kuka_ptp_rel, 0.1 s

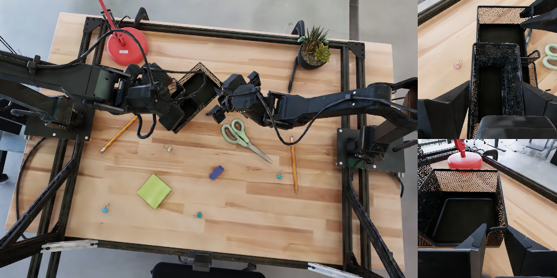R joints -5 106 54 16 30 20, 130 -3 98, 56 65 -52, 76 -65 0, 19. L joints -1 80 59 -45 -26 -45, 69 140 152, 44 -36 -82, -65 -76 -1, 49. Camera -166 6 782, 20 1 -98, 10 -99 1

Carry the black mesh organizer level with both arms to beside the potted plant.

R: PTP_REL {A1 -0.06, A2 -0.42, A3 -0.48, A4 -0.17, A5 0.56, A6 0.48}
R: GRIP(0.0)
L: PTP_REL {A1 0.75, A2 0.18, A3 -0.06, A4 1.05, A5 0.51, A6 1.52}
L: GRIP(5.4)
